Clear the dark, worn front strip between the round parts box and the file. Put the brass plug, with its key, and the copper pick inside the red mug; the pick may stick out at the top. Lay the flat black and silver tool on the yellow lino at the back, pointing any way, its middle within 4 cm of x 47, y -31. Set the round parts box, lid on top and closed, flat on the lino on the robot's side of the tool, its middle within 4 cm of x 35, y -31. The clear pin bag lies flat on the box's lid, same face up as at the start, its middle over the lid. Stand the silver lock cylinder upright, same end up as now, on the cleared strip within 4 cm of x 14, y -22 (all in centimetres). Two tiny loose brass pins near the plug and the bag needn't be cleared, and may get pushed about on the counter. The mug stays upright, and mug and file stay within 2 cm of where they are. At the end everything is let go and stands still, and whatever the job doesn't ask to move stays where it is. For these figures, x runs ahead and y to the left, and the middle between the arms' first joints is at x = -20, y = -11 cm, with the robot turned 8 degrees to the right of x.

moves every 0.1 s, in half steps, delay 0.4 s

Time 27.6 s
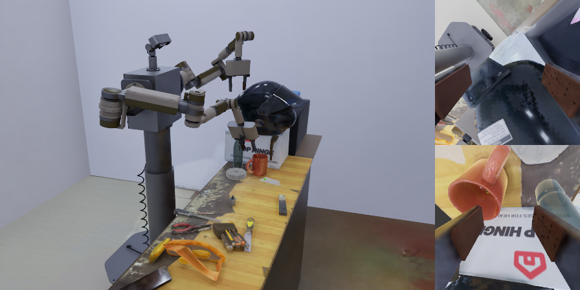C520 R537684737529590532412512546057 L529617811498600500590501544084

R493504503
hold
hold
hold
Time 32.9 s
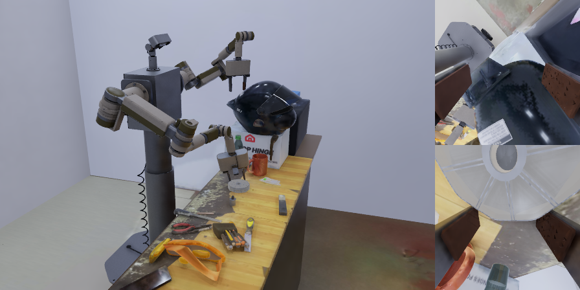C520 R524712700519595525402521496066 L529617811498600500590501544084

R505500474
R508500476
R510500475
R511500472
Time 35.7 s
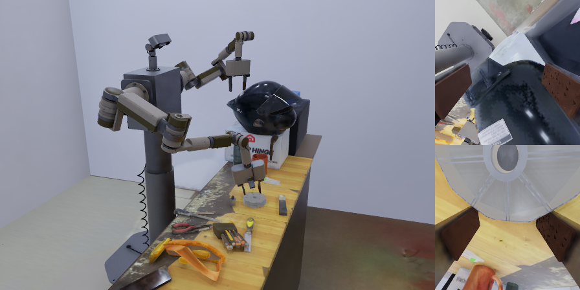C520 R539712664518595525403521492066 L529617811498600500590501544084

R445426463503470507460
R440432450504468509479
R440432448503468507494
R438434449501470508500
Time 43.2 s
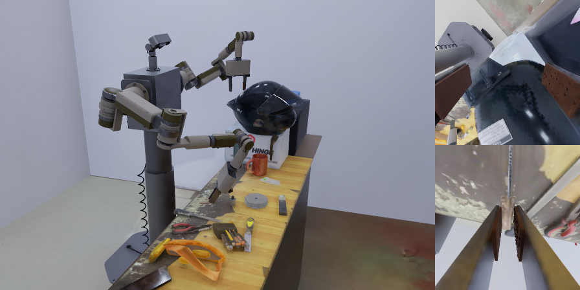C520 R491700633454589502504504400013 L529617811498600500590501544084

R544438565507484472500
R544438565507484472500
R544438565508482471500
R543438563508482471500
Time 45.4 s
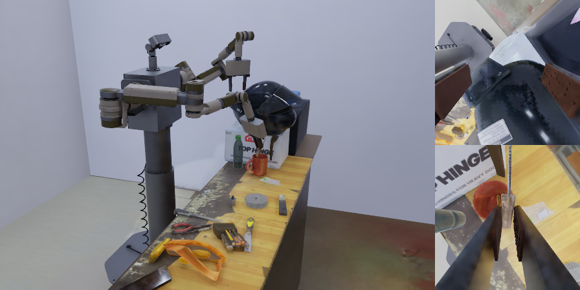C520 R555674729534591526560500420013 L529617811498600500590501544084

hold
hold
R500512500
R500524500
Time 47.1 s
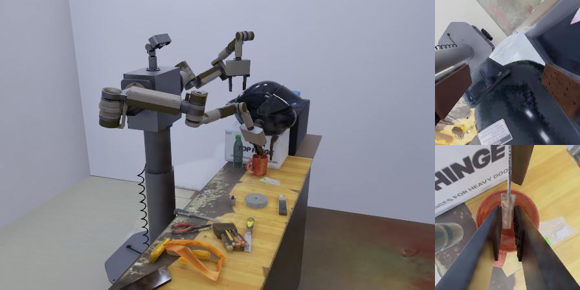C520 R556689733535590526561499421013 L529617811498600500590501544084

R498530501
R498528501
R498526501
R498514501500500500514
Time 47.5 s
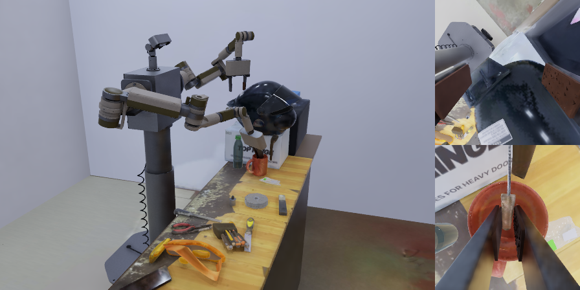C520 R556694733535590526561499421013 L529617811498600500590501544084

R498504501500500500509
hold
hold
hold
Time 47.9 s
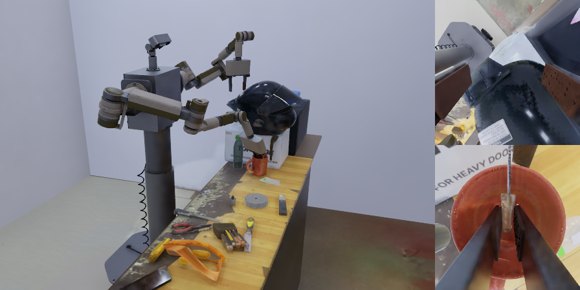C520 R556699733535590526561499421021 L529617811498600500590501544084

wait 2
R494458496
R488418490
R493406481501504497500
R499410470499508498500
R511424451500518500540
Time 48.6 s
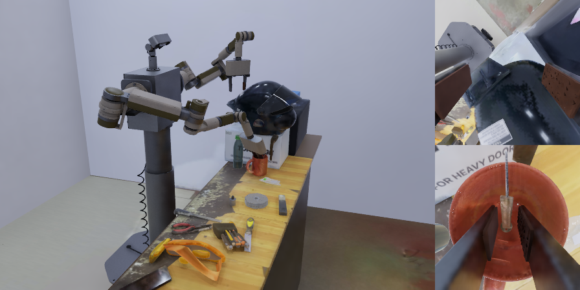C520 R555697734535590527562500421022 L529617811498600500590501544084

R524434433500530500540
R526440426500532500540
R526438428499530498522
R516464458499516498506
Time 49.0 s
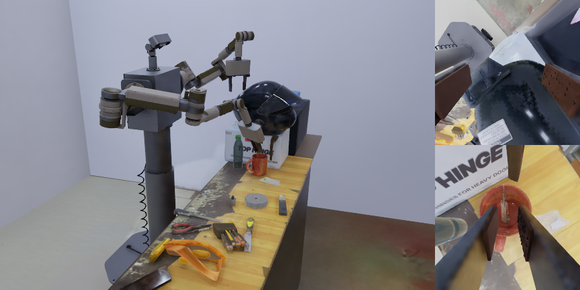C520 R554680729536590525557500418032 L529617811498600500590501544084

R505490490
hold
hold
hold
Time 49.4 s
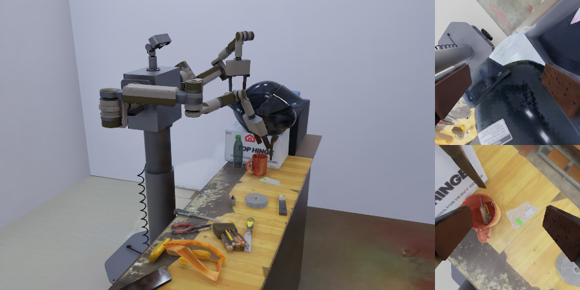C520 R559668715541590517538500407083 L529617811498600500590501544084

R505510496500506500500
R518538480501522502500
R529570463501538504500
R528600451501548504500
R523618442501554504500
R510624443501556502500
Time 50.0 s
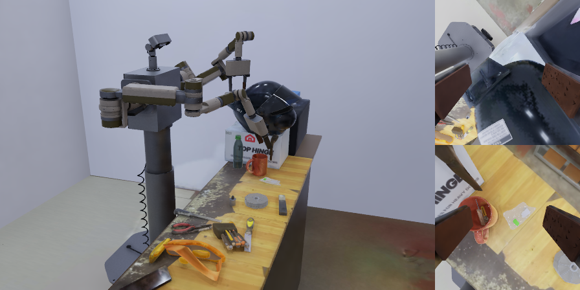C520 R561670712542590513530500405083 L529617811498600500590501544084

R498616445498550501500
R487592460498538501500
R489556476498522501500
R493524494499508503500
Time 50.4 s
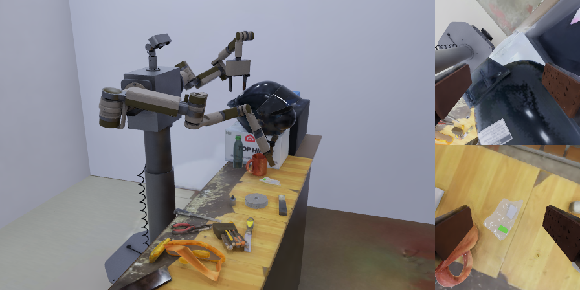C520 R567690700543590499495501400083 L529617811498600500590501544084

R498504501
hold
hold
hold
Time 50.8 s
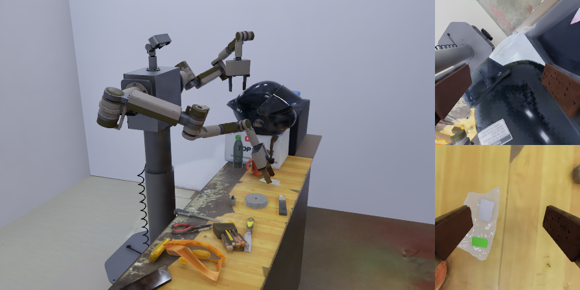C520 R565707693541590488471500404083 L529617811498600500590501544084

R502512499
R502524499
R502528499500504500500
R503530501
R501518502
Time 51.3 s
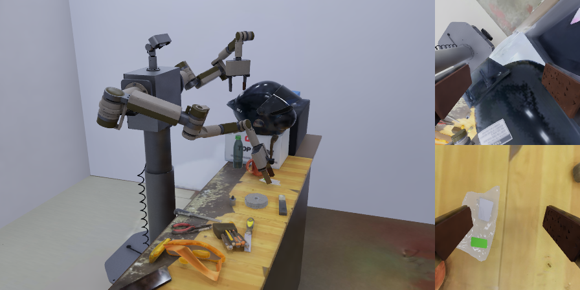C520 R566707692541590487470500405083 L529617811498600500590501544084

R489504493
R481500484
R480500480
R481502477
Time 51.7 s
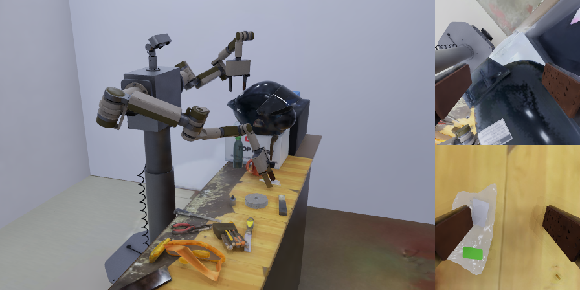C520 R566712692541590486469500405083 L529617811498600500590501544084

R481502477
R480502480
R480500482
R482500481
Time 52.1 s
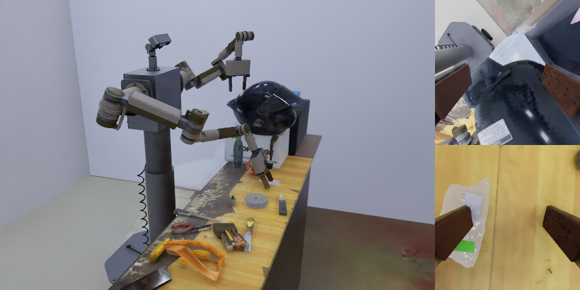C520 R563712690541590487469500405083 L529617811498600500590501544084

R481500479
R481502477
R479502478
R480500480
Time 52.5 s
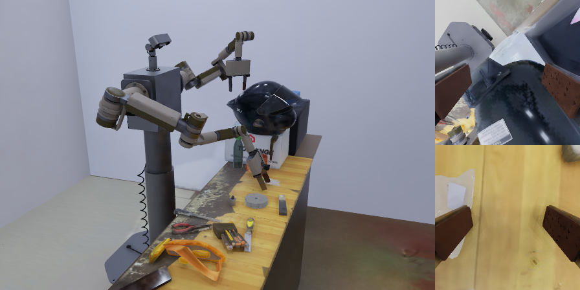C520 R558712686541590487469500405083 L529617811498600500590501544084

R481500479
R481502479
R488476502501508504500
R497448527505516509500
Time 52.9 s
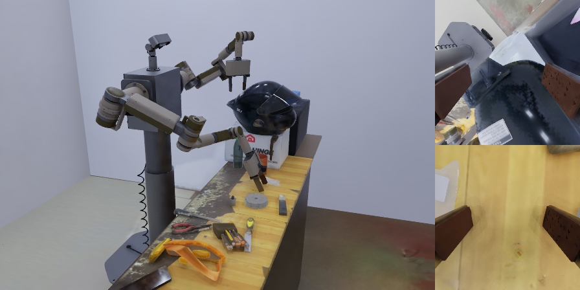C520 R554712681541590487469500405083 L529617811498600500590501544084

R504444545506520511500
R502456551507524512500
R501460553508524514500
R502460555508524514500
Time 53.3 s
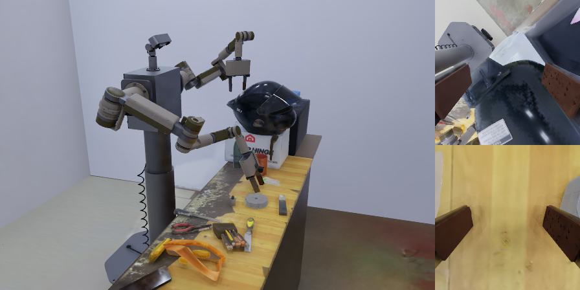C520 R550710680537592486465500407083 L529617811498600500590501544084

R503474535505514507500
R502490512
hold
hold
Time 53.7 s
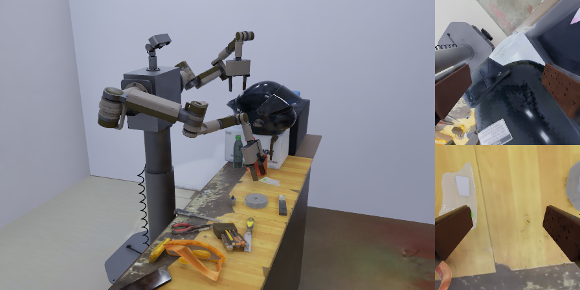C520 R550701690525596485448500415083 L529617811498600500590501544084

hold
R510504498500496500500
R532518499499484496500
R554534497497474493500
R559542493496470491500
R550538492495472491500
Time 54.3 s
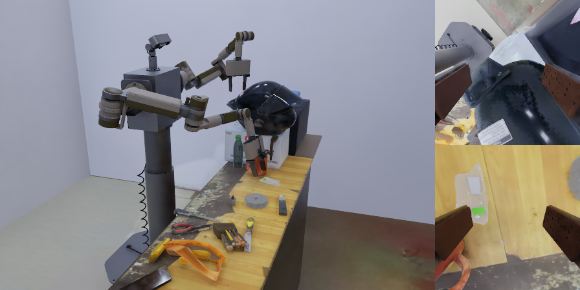C520 R551698693523596486446500416083 L529617811498600500590501544084

R531526492496482495500
R510510498497494499500
hold
hold
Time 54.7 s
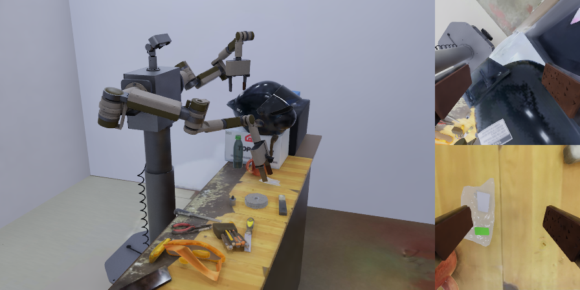C520 R562705692531594488463501407083 L529617811498600500590501544084

hold
hold
R501512502
R503524501500498500500
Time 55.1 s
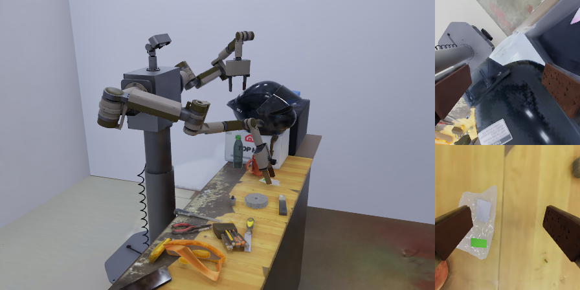C520 R565707692533594489468500405083 L529617811498600500590501544084

R503530501
R503528501
R501516502
R489504493
R481500484
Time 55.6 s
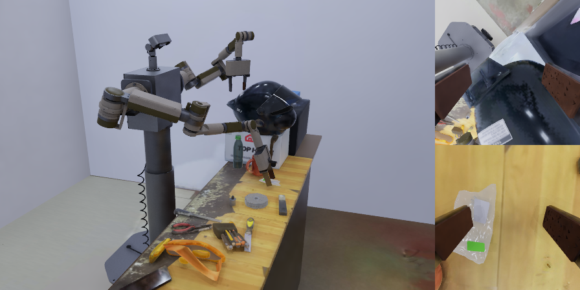C520 R566710691533594489469500405083 L529617811498600500590501544084

R481502477
R480502480
R480502480
R480500480
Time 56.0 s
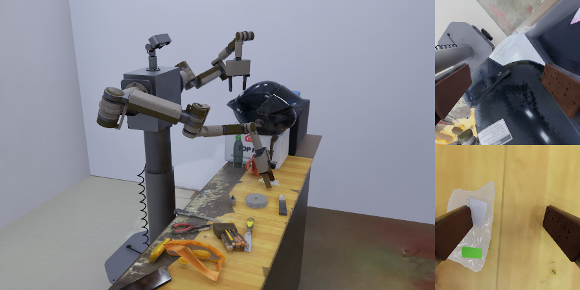C520 R564712691534594489469500405083 L529617811498600500590501544084

R485500484
R485502482
R480502482
R479502478
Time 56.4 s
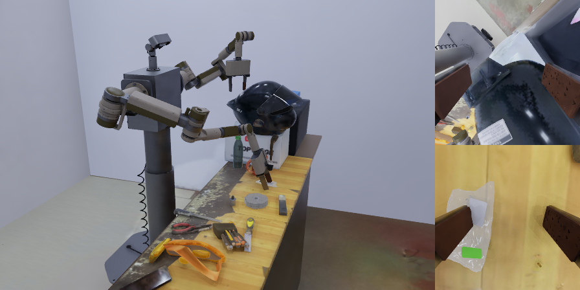C520 R560712687534593489469500405083 L529617811498600500590501544084

R480502480
R480502480
R480500480
R484500485
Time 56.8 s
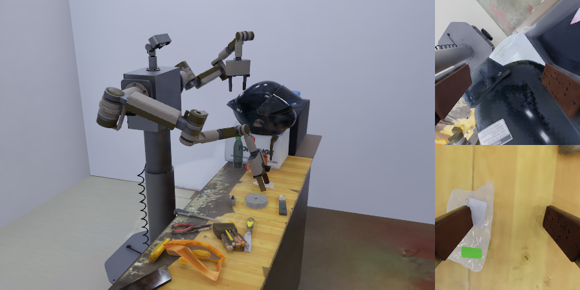C520 R556713683534593489469500405083 L529617811498600500590501544084

R493476505501506502500
R497450525501512504500
R499448543504518505500
R502456551505524507500
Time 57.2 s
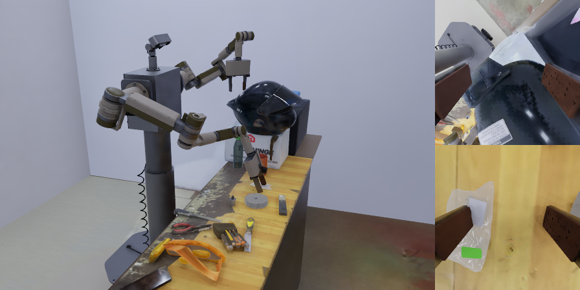C520 R552713679534593489469500405083 L529617811498600500590501544084

R500458556503526507500
R500458558503524507500
R501476536503512503500
R502492510
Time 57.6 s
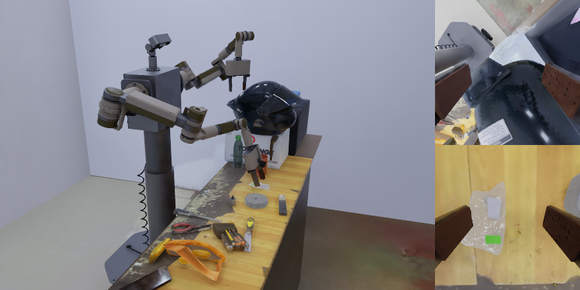C520 R551705685528595487458500409083 L529617811498600500590501544084

hold
hold
hold
R499512503
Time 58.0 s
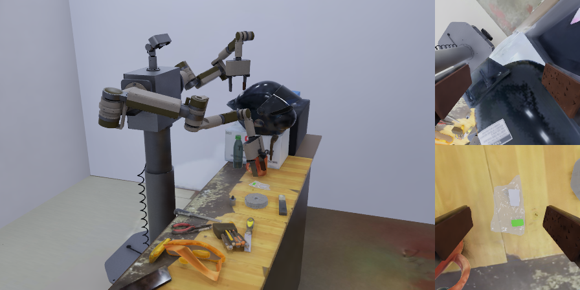C520 R551698694523596486446500416083 L529617811498600500590501544084

R497522503
R493528505
R493530505500498500500
R493528505
R494522502
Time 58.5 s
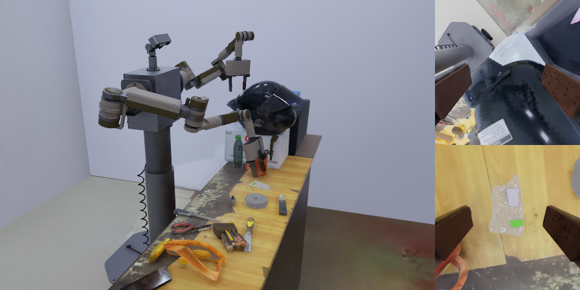C520 R550701694523596486446500416083 L529617811498600500590501544084

R498522501
R501526502
R500530500
R498528501
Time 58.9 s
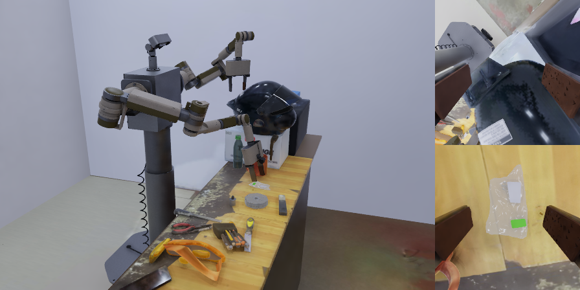C520 R549706694523596486447500415083 L529617811498600500590501544084

R498528501
R498524501
R498510501500500500475
R498502501500500500475
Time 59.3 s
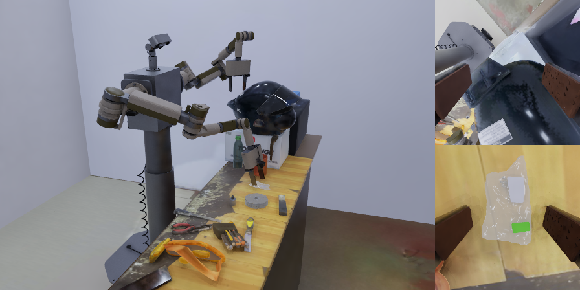C520 R550712694523596486447500415083 L529617811498600500590501544084

R500500500500498500492
R500500500500498500494
R500500500500500500494
R500500500500500500494
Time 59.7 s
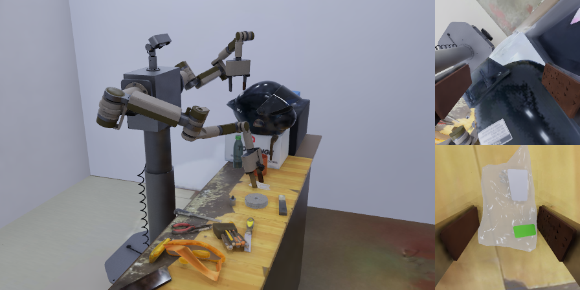C520 R549715694523596486447500415066 L529617811498600500590501544084

R499462496500500500504
R498422490
R498422460
R491434435
R495466453
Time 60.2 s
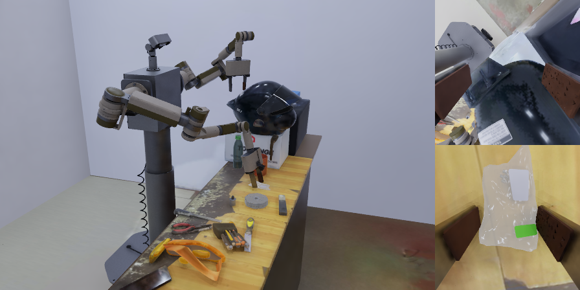C520 R549714695523596486447500415065 L529617811498600500590501544084

R503492486
hold
hold
hold
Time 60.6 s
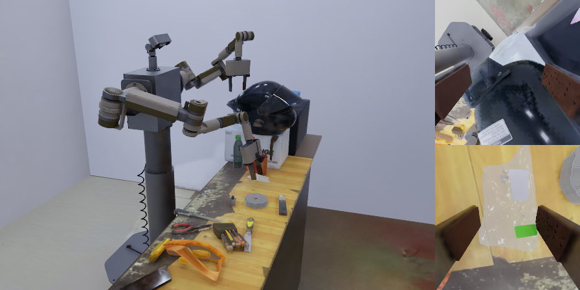C520 R548699685523596486447500415064 L529617811498600500590501544084

R500504478
R494510423
R483516363
R470520336
R462516348
R468508399
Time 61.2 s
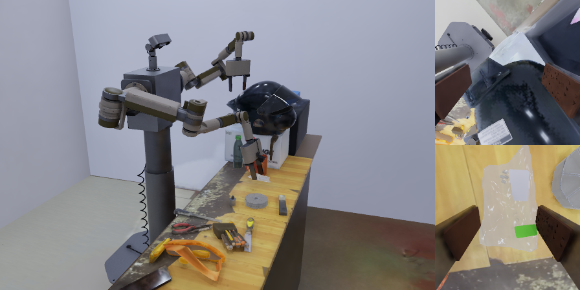C520 R547700679523596487448501415064 L529617811498600500590501544084

R486502456
R498502490
hold
hold
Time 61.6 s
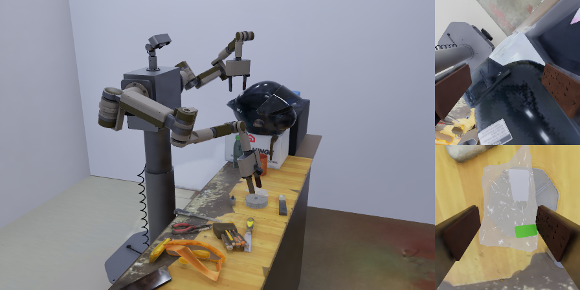C520 R541702653523596486447500415064 L529617811498600500590501544084

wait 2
R500510500
R500520500
R498524501
R498520501
R500508500500500500515
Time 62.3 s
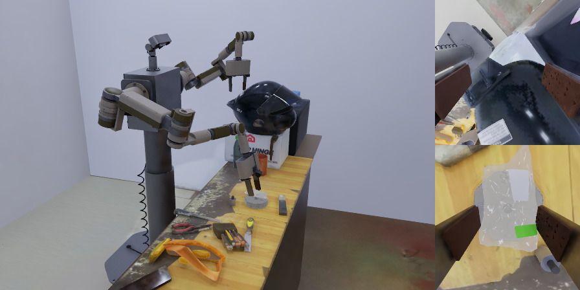C520 R540703649523596486447500415064 L529617811498600500590501544084

R500502500500500500515
R500500500500500500505
hold
hold
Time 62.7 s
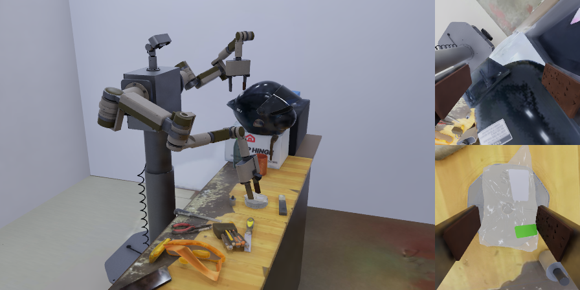C520 R540707649523596486447500415069 L529617811498600500590501544084

hold
R500462500
R500424500
R502448499
R504484499
hold
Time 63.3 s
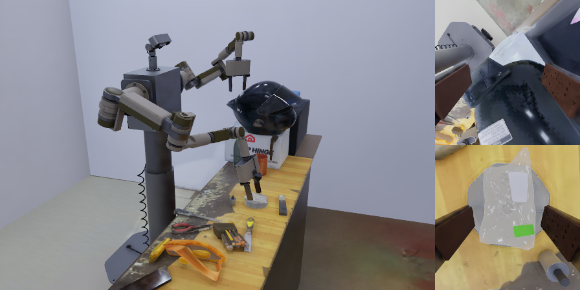C520 R539705650522597487447500415079 L529617811498600500590501544084

hold
R467508493504500509500
R397520481514500527500
R347522474524500536500
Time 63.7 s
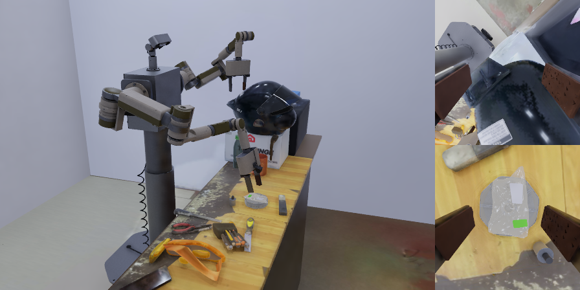C520 R540698650524596486448501415079 L529617811498600500590501544084

R372512478519500529500
R445502484507502512500
R490500495
hold
hold
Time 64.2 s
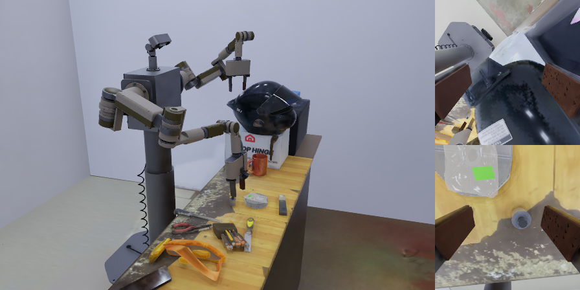C520 R514702646502600499447500415079 L529617811498600500590501544084

hold
R502512499500500500480
R502524499500500500480
R500528500501500502493
R502528499
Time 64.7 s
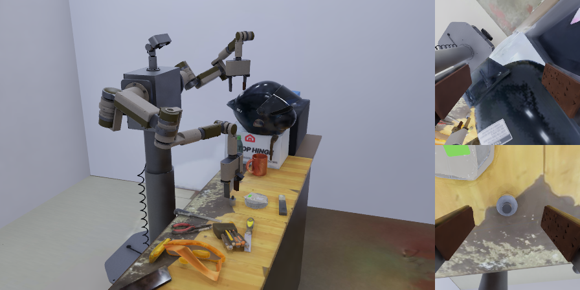C520 R513702646501600500447500415079 L529617811498600500590501544084

R503518501
R500516500
R500520500
R500522500
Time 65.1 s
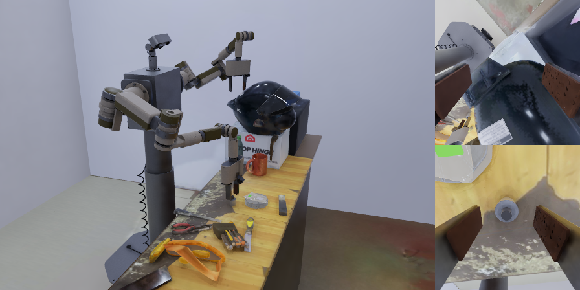C520 R514706645501600500447500415060 L529617811498600500590501544084

R500520500
R500516500
R500514500
R500512500
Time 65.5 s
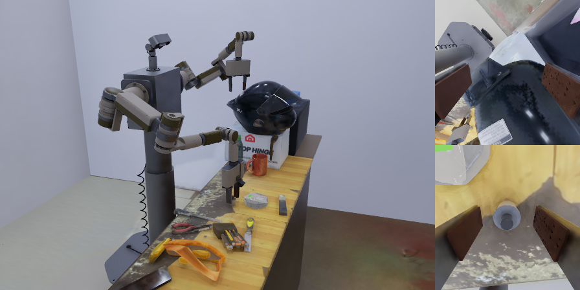C520 R514711645501600500447500415060 L529617811498600500590501544084

R500506500500500500460
R501502502500500500460
R500500500500500500462
R500500500500500500470
